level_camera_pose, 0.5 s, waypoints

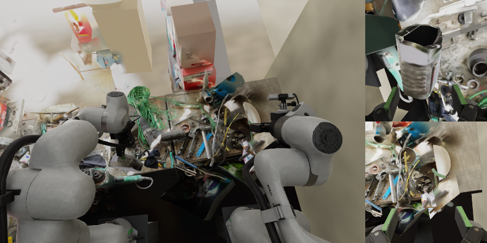R 302 755 313, -4 88 47, 100 0 8, 86. L -310 1046 288, -6 88 -48, 9 48 87, 78. Camera 1155, -2 92 40, 100 2 0
R575689328496588547600500508086 L423762322494588452509548587078

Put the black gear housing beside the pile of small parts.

L423739330479596480508522597078
